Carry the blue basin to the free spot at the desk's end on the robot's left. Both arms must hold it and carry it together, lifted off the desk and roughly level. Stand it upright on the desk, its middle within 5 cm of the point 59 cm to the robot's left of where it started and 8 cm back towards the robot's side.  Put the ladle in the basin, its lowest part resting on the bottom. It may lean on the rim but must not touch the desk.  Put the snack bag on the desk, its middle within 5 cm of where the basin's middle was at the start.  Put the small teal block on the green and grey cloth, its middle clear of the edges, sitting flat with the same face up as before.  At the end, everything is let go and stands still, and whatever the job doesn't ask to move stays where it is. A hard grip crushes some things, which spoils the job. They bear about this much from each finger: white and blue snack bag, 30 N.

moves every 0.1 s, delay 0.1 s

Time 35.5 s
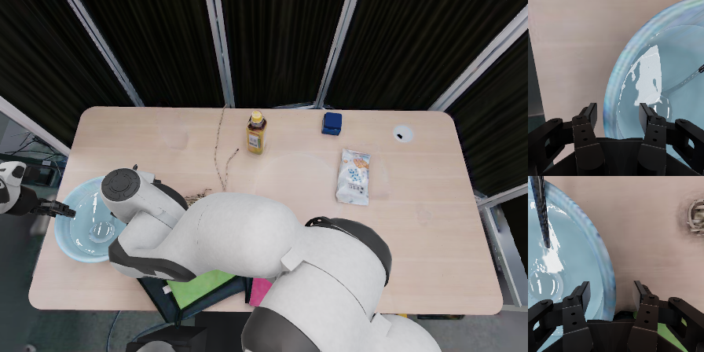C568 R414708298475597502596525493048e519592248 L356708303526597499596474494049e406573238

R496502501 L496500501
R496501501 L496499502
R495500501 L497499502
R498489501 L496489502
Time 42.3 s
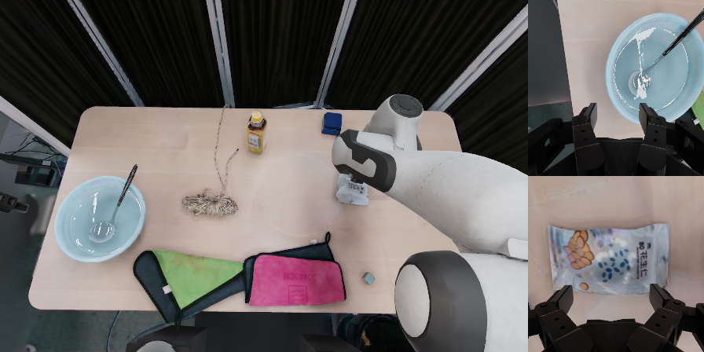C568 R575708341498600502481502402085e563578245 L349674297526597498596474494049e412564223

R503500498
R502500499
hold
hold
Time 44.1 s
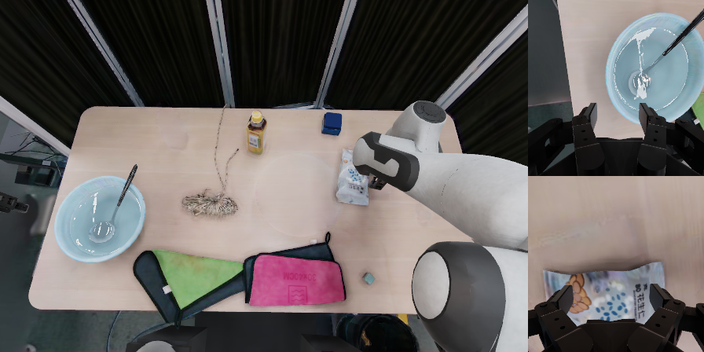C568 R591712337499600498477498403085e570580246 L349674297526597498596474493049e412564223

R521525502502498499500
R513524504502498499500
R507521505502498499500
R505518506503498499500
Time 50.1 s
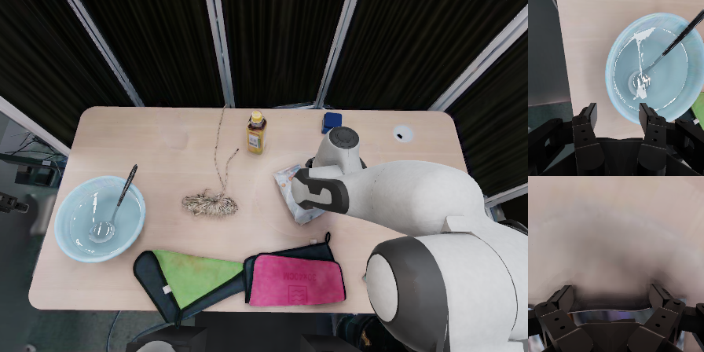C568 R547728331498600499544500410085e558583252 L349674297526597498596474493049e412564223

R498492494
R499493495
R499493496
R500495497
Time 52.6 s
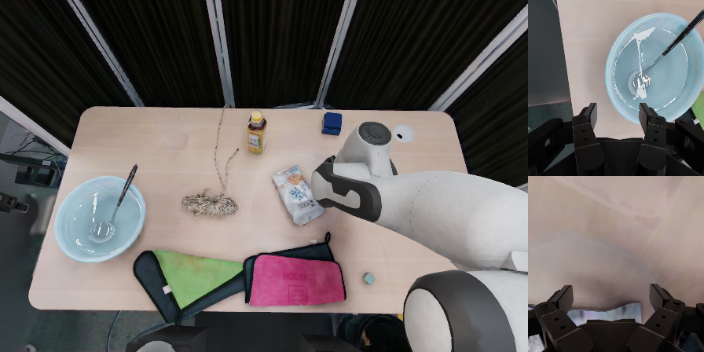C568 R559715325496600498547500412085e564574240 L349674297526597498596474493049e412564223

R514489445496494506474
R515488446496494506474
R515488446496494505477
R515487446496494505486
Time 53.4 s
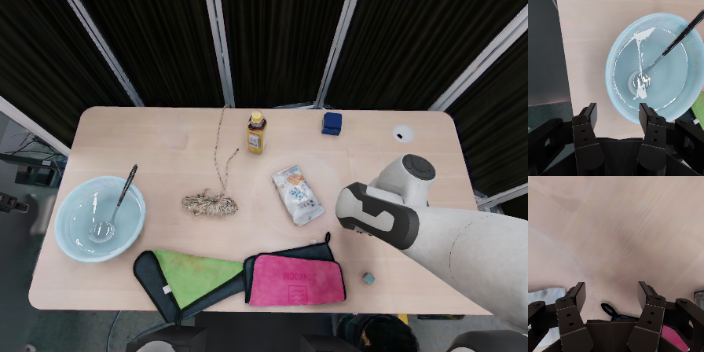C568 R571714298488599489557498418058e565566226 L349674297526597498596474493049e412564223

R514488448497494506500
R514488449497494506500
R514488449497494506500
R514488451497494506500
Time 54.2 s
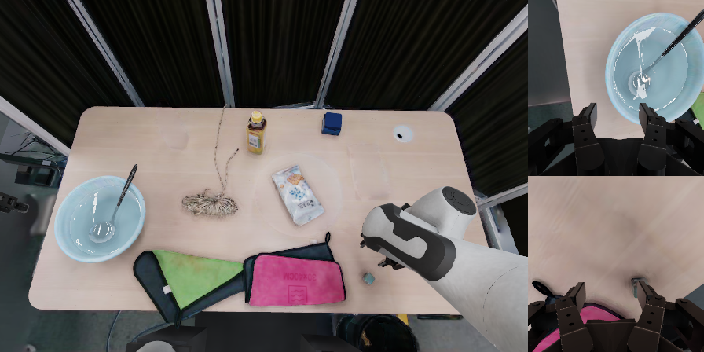C568 R581712274482597481566498425058e564562214 L349674297526597498596474493049e412564223

R503491475499498504500
R503491478500498504500
R501492481500499503500
R501492483500499503500
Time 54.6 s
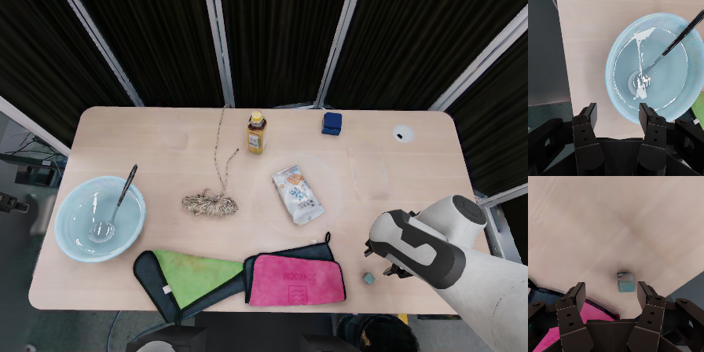C568 R583711268480596479568498426058e563561212 L349674297526597498596474493049e412564223

R501492485500499503500
R501492485500498503500
R501492485500498503500
R500493487500499503500
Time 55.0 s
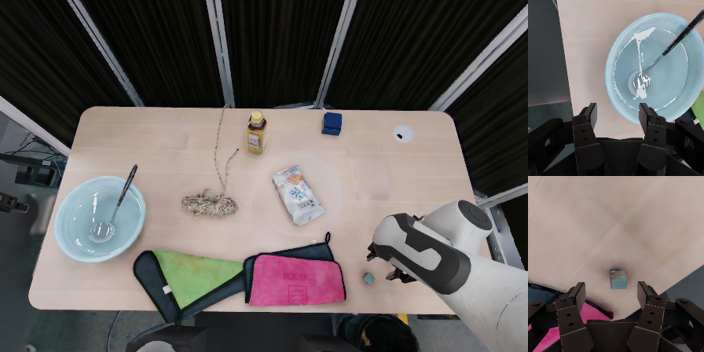C568 R584711265479596479569499427058e563561210 L349674297526597498596474493049e412564223

R500493489
R499493492
R498493493
R497493494
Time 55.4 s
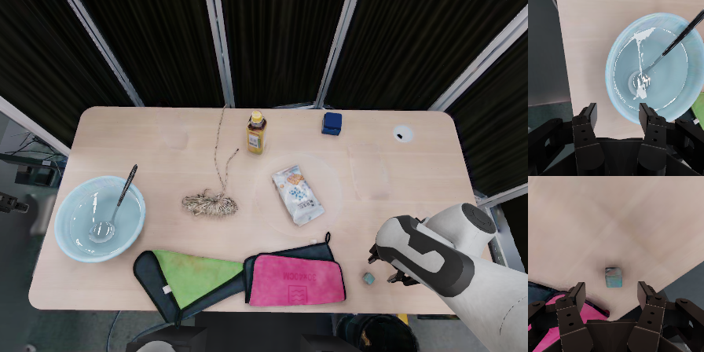C568 R585711264479595479569499427058e563561209 L349674297526597498596474493049e412564223

R497493494
R498494495
R497496497
R497498499
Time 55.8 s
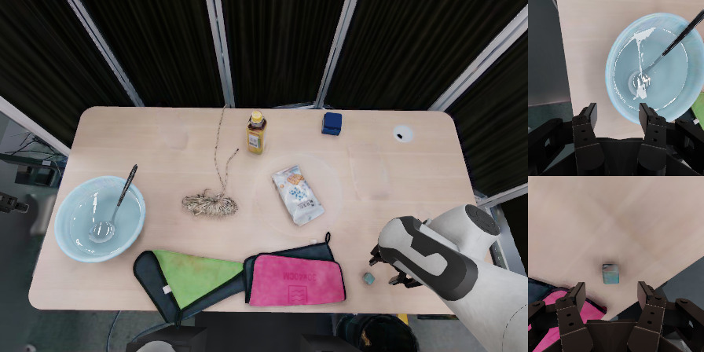C568 R585710262478595478569499428058e562560208 L349674297526597498596474493049e412564223

R496499501
R497501502
R498501502
R499501502
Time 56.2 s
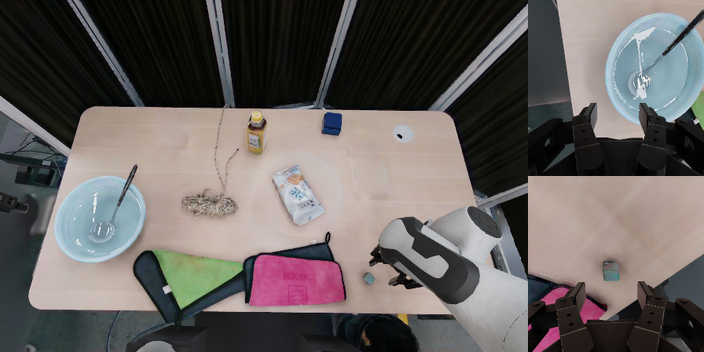C568 R584709262477595479569500428058e561560207 L349674297526597498596474493049e412564223

hold
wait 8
R498510499
R497519498499499500500
R495526496
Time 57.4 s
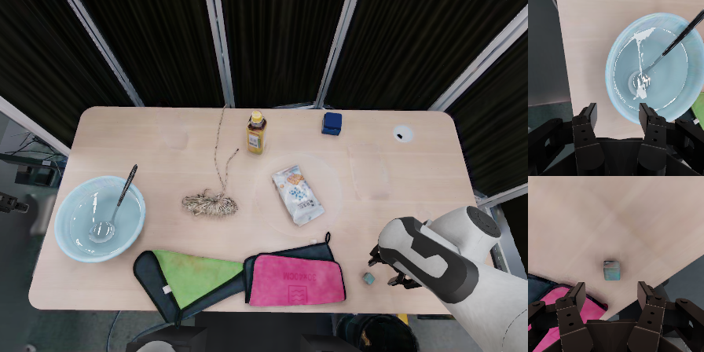C568 R584709262477595478569500428058e562560207 L349674297526597498596474493049e412564223

R495530496
R495529496
R496523496
R497518497
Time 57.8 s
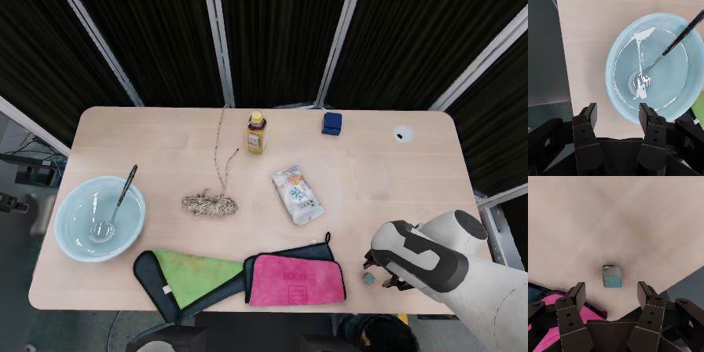C568 R582716261476594477570500428058e565562213 L349674297526597498596474493049e412564223

R498514498
R498512499
R498511499
R497511498
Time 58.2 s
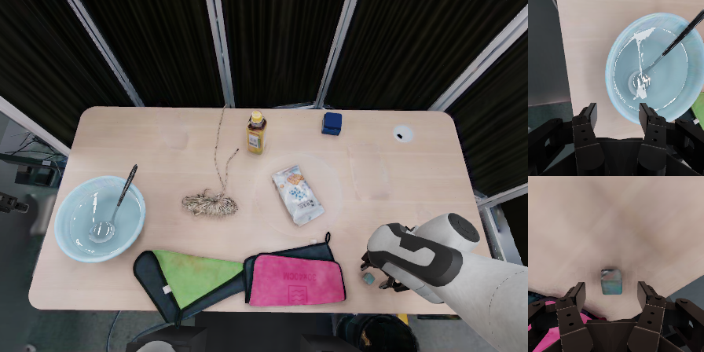C568 R582720260476594477570500428058e567563217 L349674297526597498596474493049e412564223

R497512498
R497511498
R498508499
R499505500
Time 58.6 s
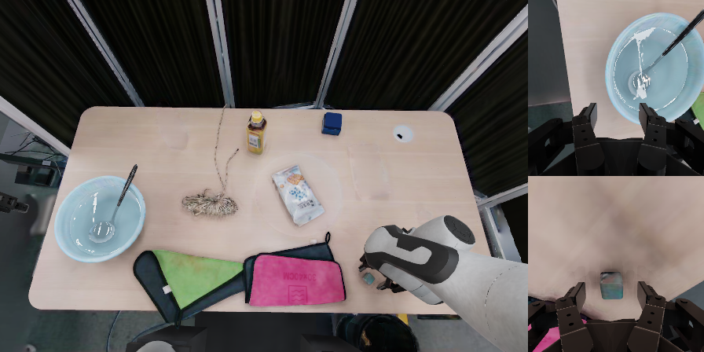C568 R581723259476594476569499428058e569564219 L349674297526597498596474493049e412564223

R499503500
R500502501
R500502501
hold
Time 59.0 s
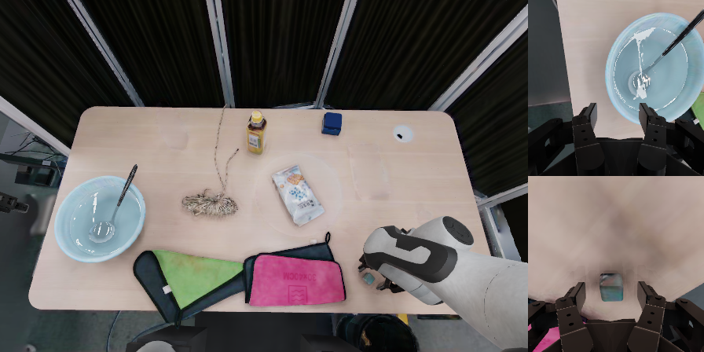C568 R581723259477594477569499428058e569564220 L349674297526597498596474493049e412564223

R498501499
hold
hold
hold
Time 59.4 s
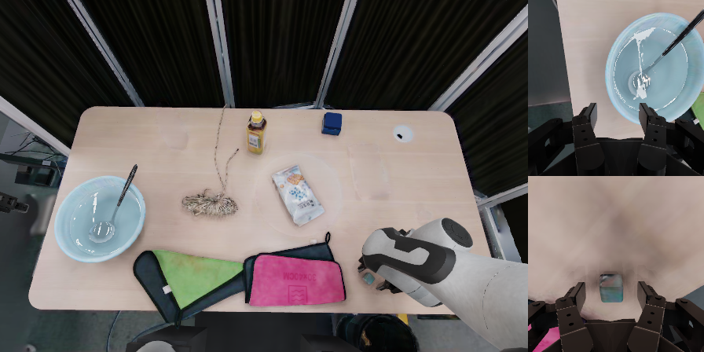C568 R581724259477595478570500428058e569564220 L349674297526597498596474493049e412564223

hold
hold
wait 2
R501499500501500500460
R501499500501500500460
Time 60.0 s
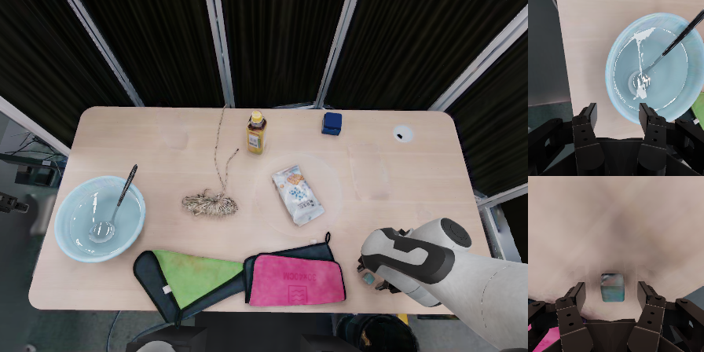C568 R581724259477595478570500428057e569564220 L349674297526597498596474493049e412564223

R501499500500500500460
R501499499500500500460
R501499499500500500463
R501499499500500500472
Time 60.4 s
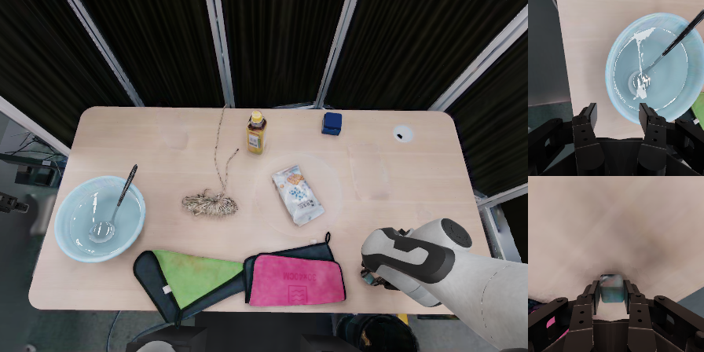C568 R581724259477595478570500428026e569564220 L349674297526597498596474493049e412564223

R501499499500500500476
R501499499500500500476
R501499499500500500476
hold
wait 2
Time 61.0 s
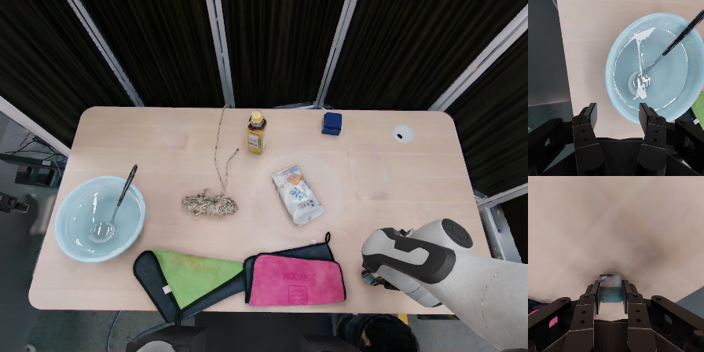C568 R581724259477595478570500428023e569564219 L349674297526597498596474493049e412564223

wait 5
R500489500
R499477500
R495464500
R492455500
R482454499500499499490
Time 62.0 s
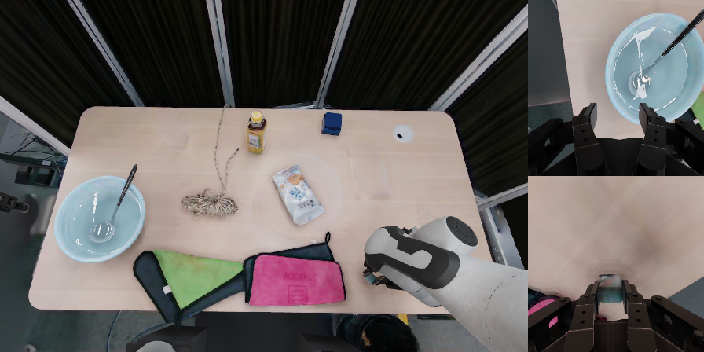C568 R581719260477595478570501429023e565562214 L349674297526597498596474493049e412564223

R472457498500499499490
R460468498500498499490
R452477498500497499490
R448487498500496499490
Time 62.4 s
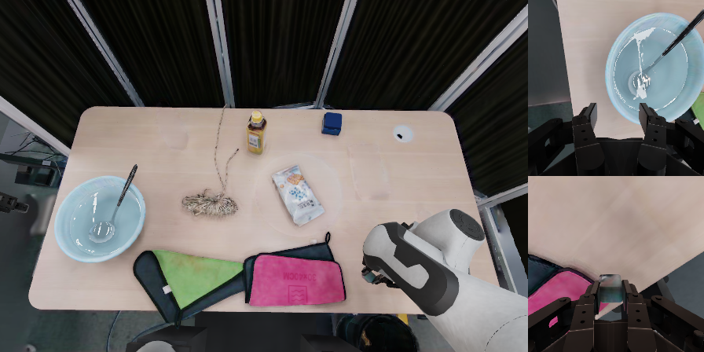C568 R574708260478595478573501431023e556559202 L349674297526597498596474493049e412564223

R447493497499496500490
R447496498499497500490
R447498498499497500490
R447498499499497500490
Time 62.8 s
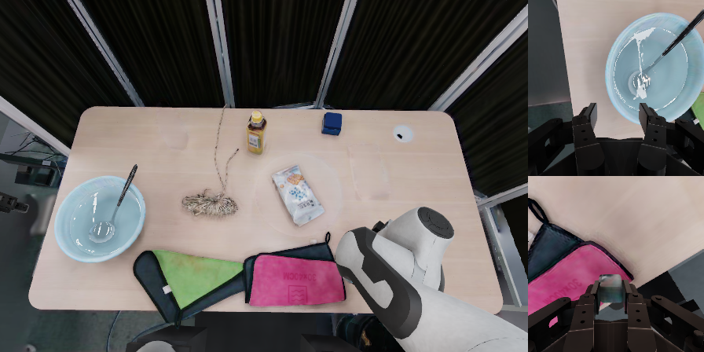C568 R560706259480595477577501436023e551559196 L349674297526597498596474493049e412564223

R447498500499497500490
R448498500500497500490
R448498501500497500490
R448498501500497500490
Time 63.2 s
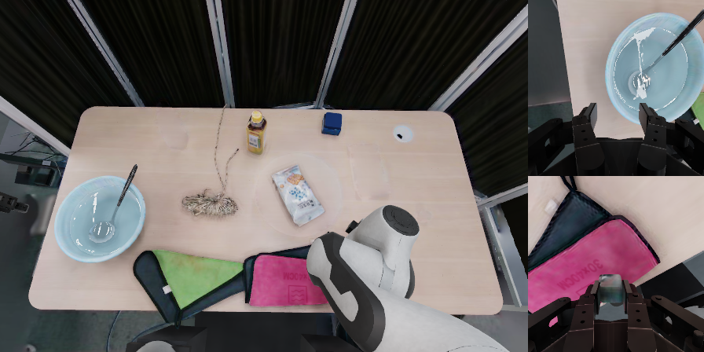C568 R546705259481595475580500440023e548559194 L349674297526597498596474493049e412564223

R447499502500497500490
R446499504
R445499505501498500490
R445500506500497500490
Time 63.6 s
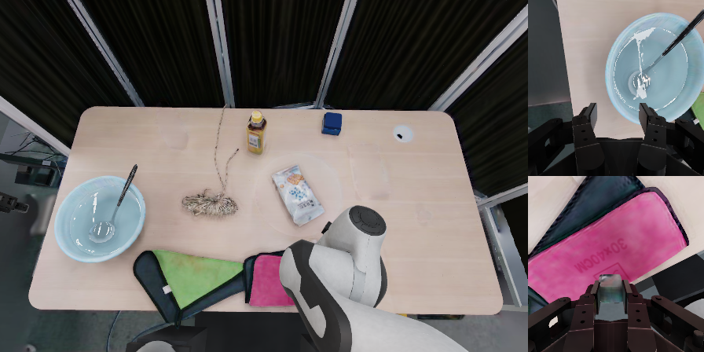C568 R532705258483595474583500444023e547559193 L349674297526597498596474493049e412564223

R444501506500497501490
R443502506500497501490
R441503505499497502490
R440504505499497502490
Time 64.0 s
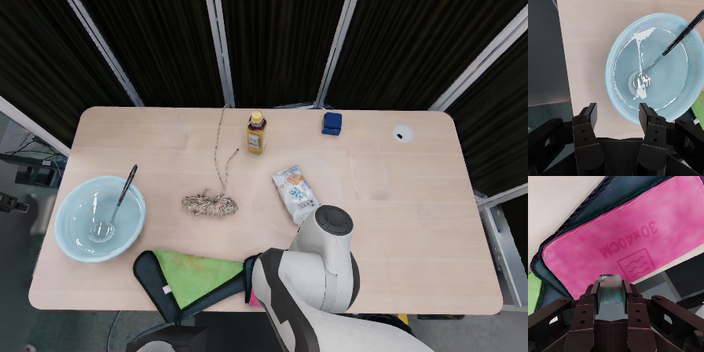C568 R519704258485596474586500449023e545559194 L349674297526597498596474493049e412564223

R440504504499498502490
R439504504498498502490
R439504504498498502490
R439504504498498501490
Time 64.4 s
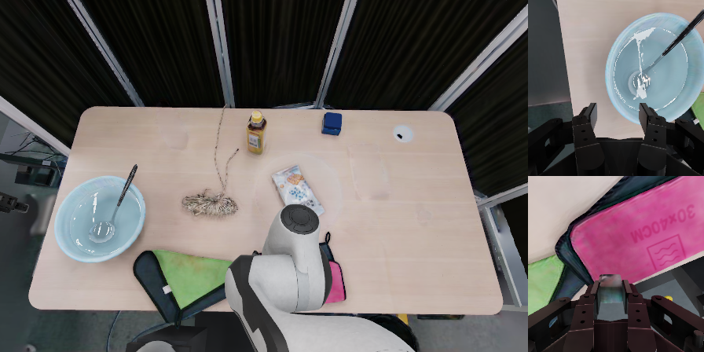C568 R505704258486596474588500453023e544560198 L349674297526597498596474493049e412564223

R440505504498497501490
R441505504498497501490
R441506504498496501490
R441506503498497501490
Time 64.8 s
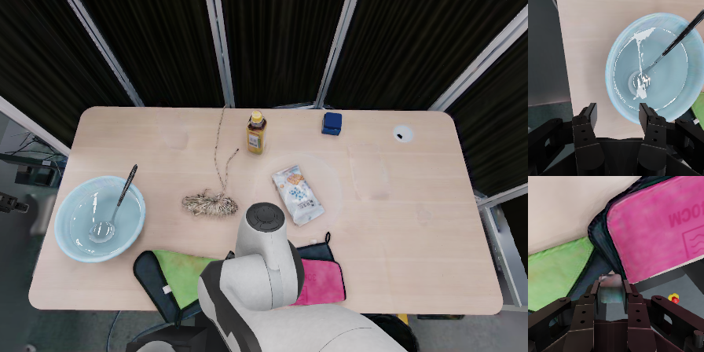C568 R490704258487595473590500457023e543561204 L349674297526597498596474493049e412564223

R440507503499497500490
R440507503499497500490
R440507503498497501490
R440507502498497501490
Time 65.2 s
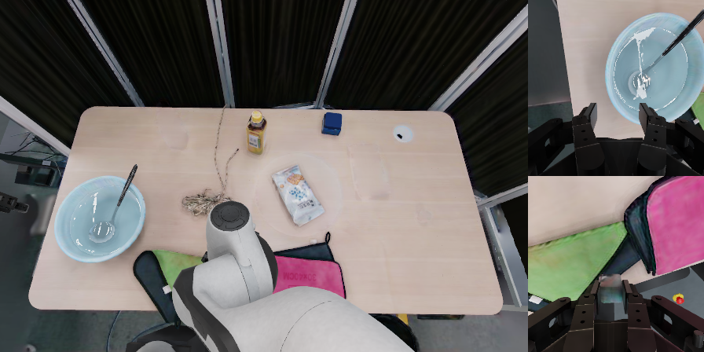C568 R476704258489596473592500462023e541563212 L349674297526597498596474493049e412564223

R440509503498497501490
R443516503498497501490
R448522503498497500490
R460524503
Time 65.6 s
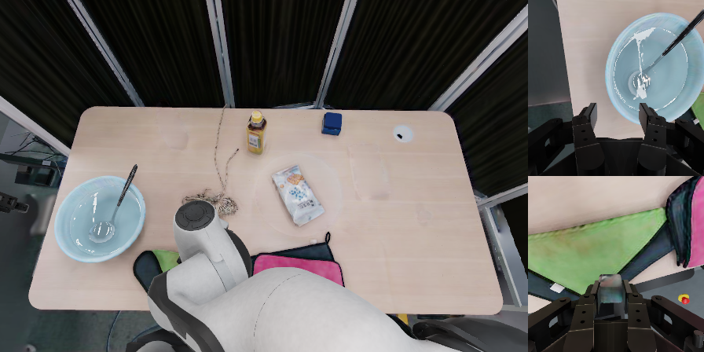C568 R463704258489596473594501466023e538565220 L349674297526597498596474493049e412564223

R471529504
R480530505
R486530505
R488528504
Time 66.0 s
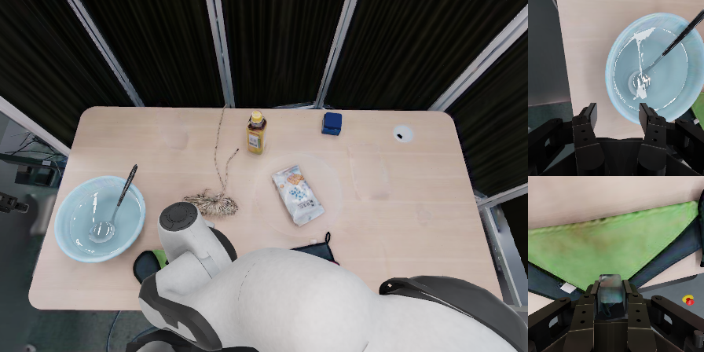C568 R455709258490595471595501469023e534570229 L349674297526597498596474493049e412564223

R488524504
R489519503
R490517503
R491517504
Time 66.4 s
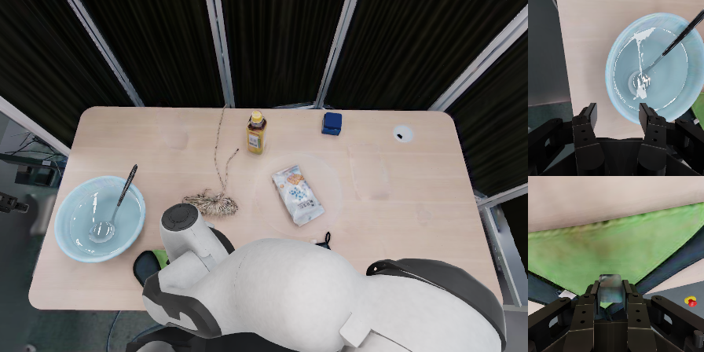C568 R454713258490595470595501469023e533573233 L349674297526597498596474493049e412564223

R492519504
R493520504
R493518503
R493516503
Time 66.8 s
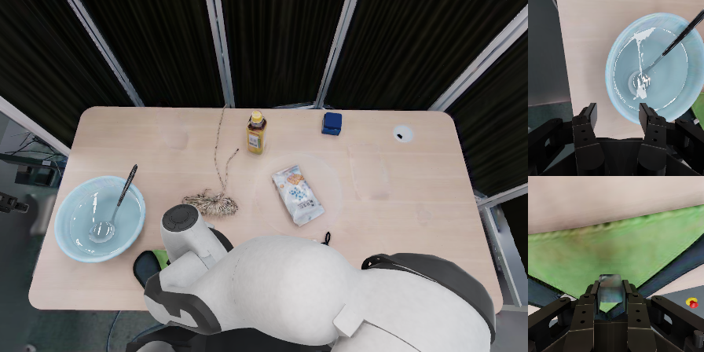C568 R453715258489595470595501469023e532574234 L349674297526597498596474493049e412564223

R493513503
R493511503
R493510503
R493510503
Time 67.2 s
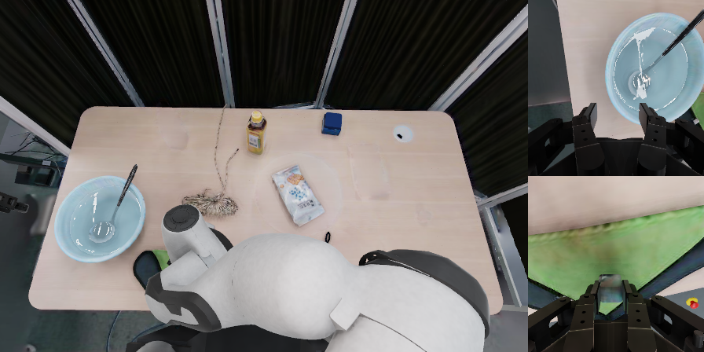C568 R453717258489595470595501468023e532575236 L349674297526597498596474493049e412564223

R494509502
R496507501
R498504501
R499501502
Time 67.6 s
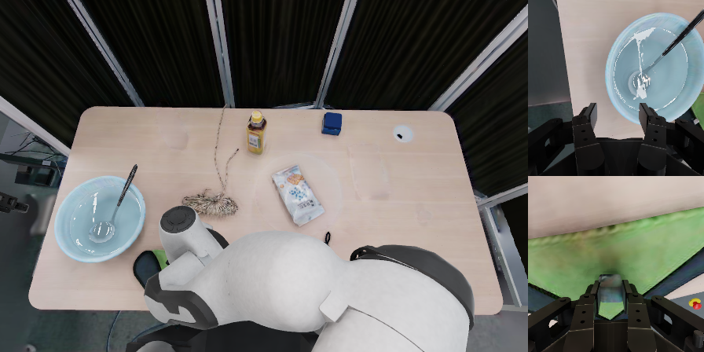C568 R452719258490595471594500467023e530576237 L349674297526597498596474493049e412564223

R500499501
hold
R501498499
R501499499
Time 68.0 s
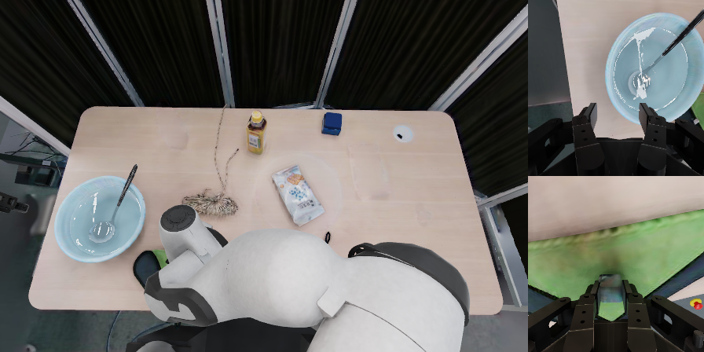C568 R451720259490595470594500467023e530577238 L349674297526597498596474493049e412564223

R501499499
R501499499
R502499499
R502499499
R502499499
R502499499500500500525
R502499499500500500525
R502499499500500500525
R502499499500500500517
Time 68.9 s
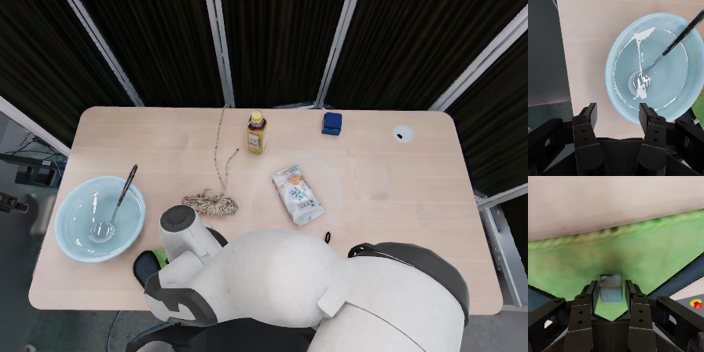C568 R451720259490595470594500467031e530577238 L349674297526597498596474493049e412564223

R502499499500500500508
R501498500
hold
hold
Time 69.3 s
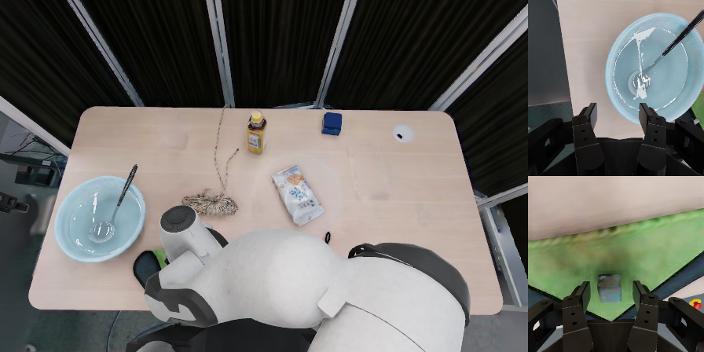C568 R451720259490595471594500467048e530577238 L349674297526597498596474493049e412564223

hold
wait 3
R501491502
R502482505
R504467509
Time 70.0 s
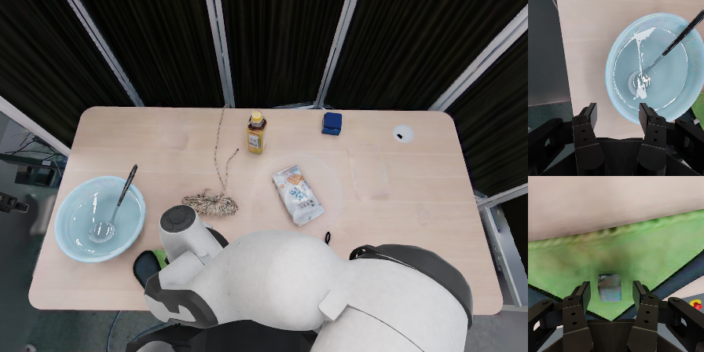C568 R452719259490595471594500467048e530576236 L349674297526597498596474493049e412564223

R506454512
R506445514
R505442515
R504449512
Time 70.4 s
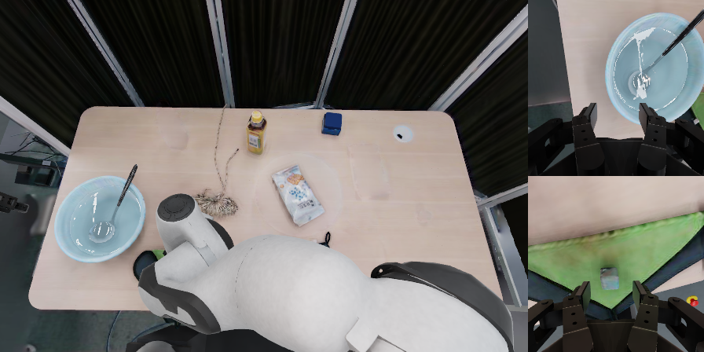C568 R453708263490595472594500466048e534571231 L349674297526597498596474493049e412564223

R502459509
R500475504498498501500
R499487500497498501500
R497495498497498502500
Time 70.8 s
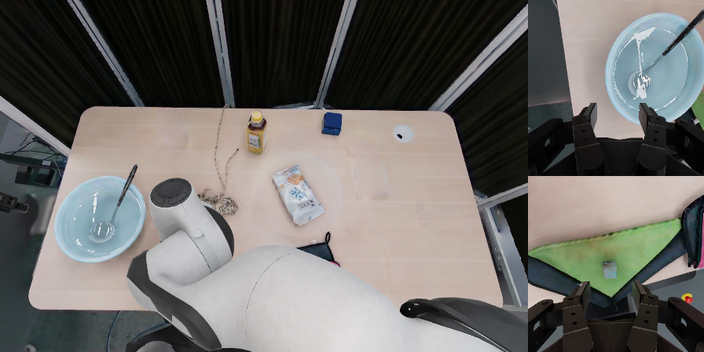C568 R455696266491596473594500466048e537567224 L349674297526597498596474493049e412564223

R497497498497498502500
R496498498497498502500
R497498498497499502500
R497498499497499501500
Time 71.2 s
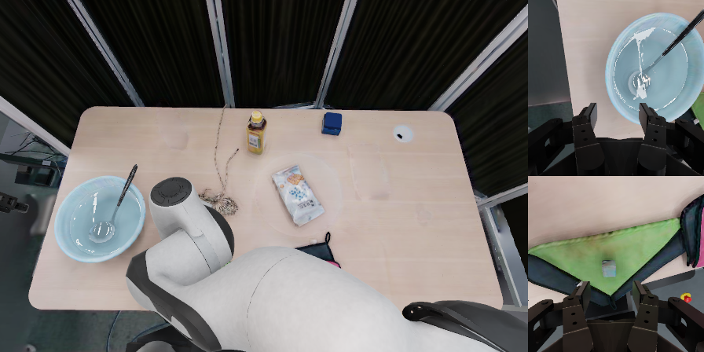C568 R455696266490596473594500466048e537567223 L349674297526597498596474493049e412564223

R497498500
R497499501
R496500501
R497502500
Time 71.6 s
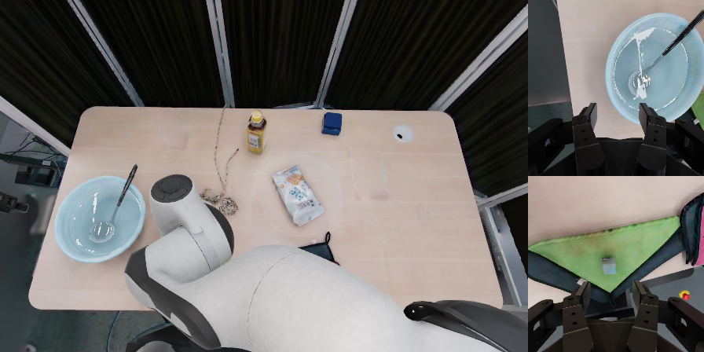C568 R455695266490595471594500467048e537567223 L349674297526597498596474493049e412564223

R498502500
R499502500
hold
hold
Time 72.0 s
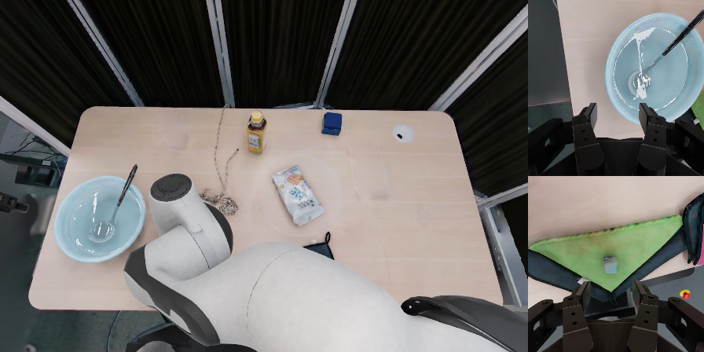C568 R454695266490595470595500467048e537567224 L349674297526597498596474493049e412564223

hold
hold
hold
hold
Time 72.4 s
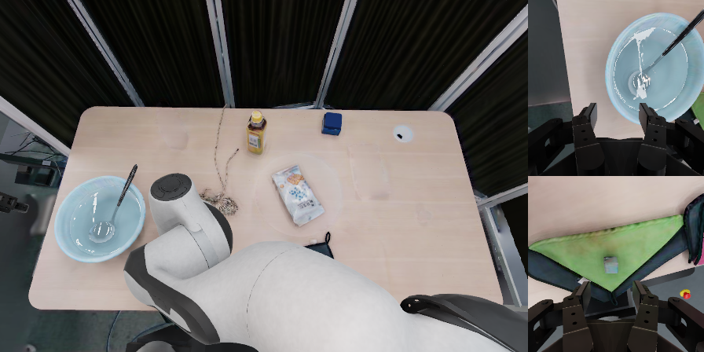C568 R454695266490595470595500467048e537567224 L349674297526597498596474493049e412564223

hold
hold
hold
hold
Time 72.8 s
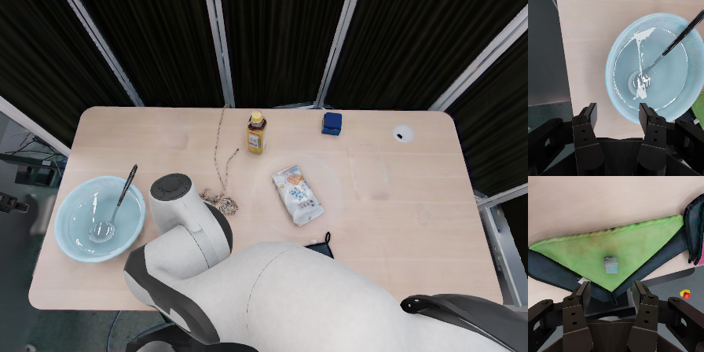C568 R454695266490595470595500467048e537567224 L349674297526597498596474493049e412564223

hold
hold
hold
hold
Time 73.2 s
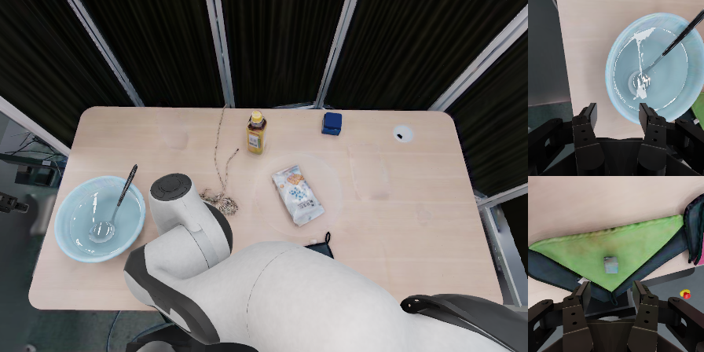C568 R454695266490595470595500467048e537567224 L349674297526597498596474493049e412564223

done
